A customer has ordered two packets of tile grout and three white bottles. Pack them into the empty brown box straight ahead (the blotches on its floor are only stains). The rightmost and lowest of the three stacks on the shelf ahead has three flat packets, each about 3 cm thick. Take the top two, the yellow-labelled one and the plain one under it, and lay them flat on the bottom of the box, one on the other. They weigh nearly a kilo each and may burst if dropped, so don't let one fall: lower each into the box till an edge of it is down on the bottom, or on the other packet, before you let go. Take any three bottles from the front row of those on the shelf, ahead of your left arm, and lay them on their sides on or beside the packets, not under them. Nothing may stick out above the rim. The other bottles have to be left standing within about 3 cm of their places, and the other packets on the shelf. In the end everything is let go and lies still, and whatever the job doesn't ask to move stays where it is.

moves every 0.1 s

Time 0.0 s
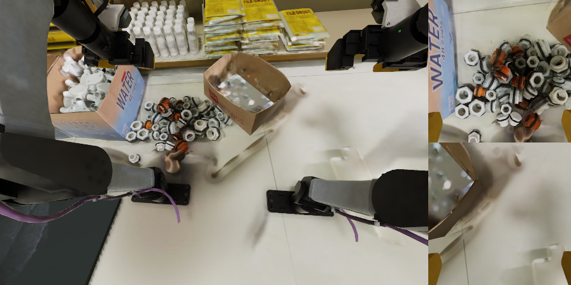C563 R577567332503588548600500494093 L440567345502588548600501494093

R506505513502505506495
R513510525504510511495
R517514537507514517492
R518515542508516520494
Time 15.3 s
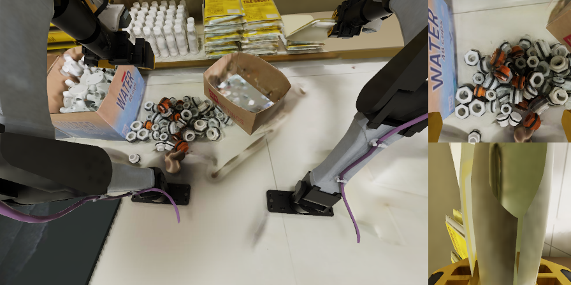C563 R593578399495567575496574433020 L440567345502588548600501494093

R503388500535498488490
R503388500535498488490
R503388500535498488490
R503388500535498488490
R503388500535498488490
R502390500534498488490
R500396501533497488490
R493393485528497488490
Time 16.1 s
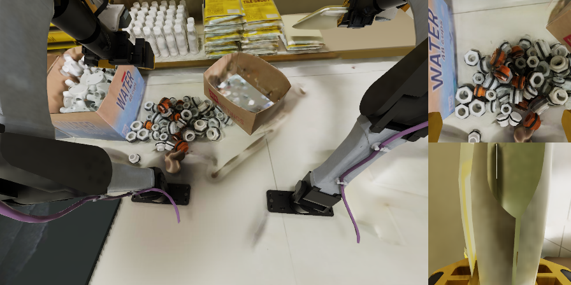C563 R595566397499560580497580440020 L440567345502588548600501494093

R487398470523497489490
R484403460519498490490
R484412456517499491490
R487423463516499491490
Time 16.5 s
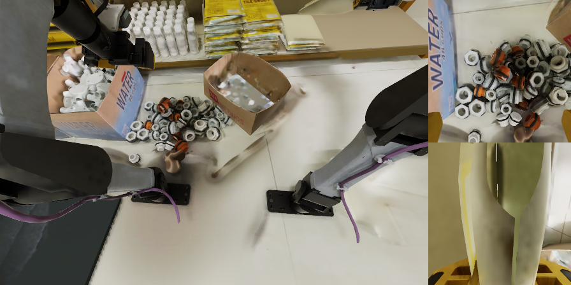C563 R591550384500557582499582443020 L440567345502588548600501494093

R493438477516499491490
R498453492515499492490
R502464502514499492490
R504468507514499493490
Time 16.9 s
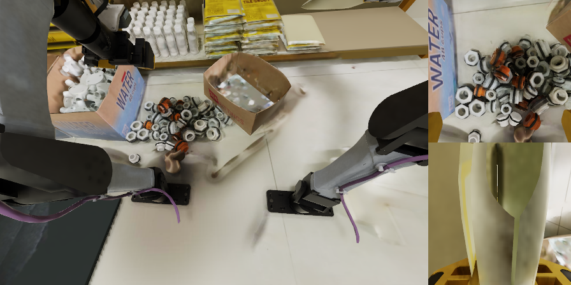C563 R589545378500558582500582442020 L440567345502588548600501494093

R504466509515499492490
R505463511517499492490
R505462512517499492490
R505461512518499492490
R504461513518499492490
R504461513518499492490
R490467515515494492490
R454483517510483492490
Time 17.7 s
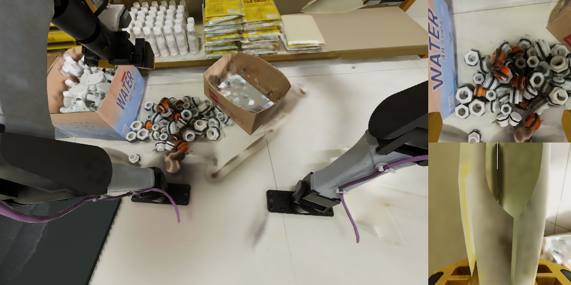C563 R588546377499559580500580441020 L440567345502588548600501494093

R407502514502467493490
R361521503495452494490
R385517500497458496490
R384527484493456498490
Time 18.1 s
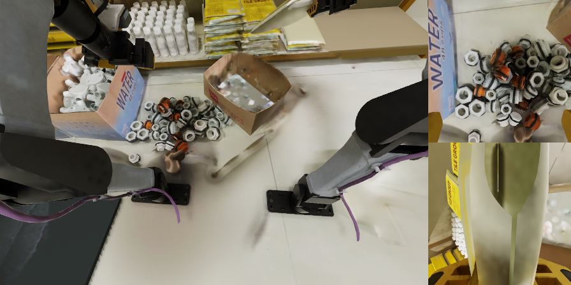C563 R551552375471567568528574439020 L440567345502588548600501494093

R403529474492460498490
R430527477494470495490
R457518487498480498490
R478511498501488500490
